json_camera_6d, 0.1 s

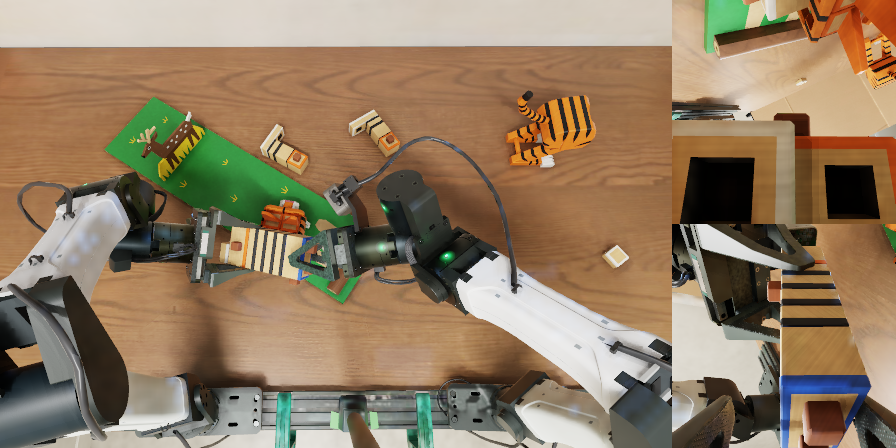R -44 48 616, -92 16 36, 36 -5 93, 59. L -133 37 651, 90 8 43, 13 -99 -8, 63. Camera 784, 0 -33 -95
{"right": {"position": [-0.044, 0.048, 0.616], "rotation": [-0.164, -0.986, 0.006, 0.360, -0.054, 0.931], "gripper": 0.059}, "left": {"position": [-0.133, 0.037, 0.651], "rotation": [-0.422, -0.132, 0.897, 0.132, -0.988, -0.083], "gripper": 0.063}}

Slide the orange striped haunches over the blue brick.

{"right": {"position": [-0.007, 0.037, 0.608], "rotation": [-0.127, -0.992, 0.019, 0.375, -0.030, 0.927], "gripper": 0.060}, "left": {"position": [-0.133, 0.031, 0.648], "rotation": [-0.415, -0.130, 0.901, 0.109, -0.990, -0.093], "gripper": 0.023}}
